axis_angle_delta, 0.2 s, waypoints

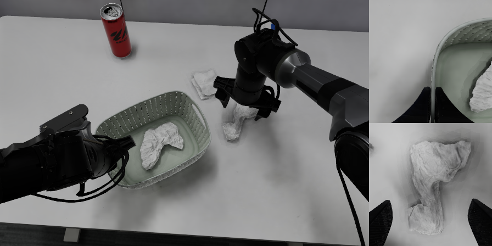R 380 -121 64, 5 -5 -100, -39 -92 2, 71. L 212 158 123, 34 5 -94, 51 -85 14, 3. Camera 24 -12 678, 45 3 -89, 8 -100 0

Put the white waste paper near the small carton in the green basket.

right position: 0.4 -0.1 0.2; rotation: 0.40 -0.87 0.28 1.0; gripper: 7.2
left gripper: 0.0
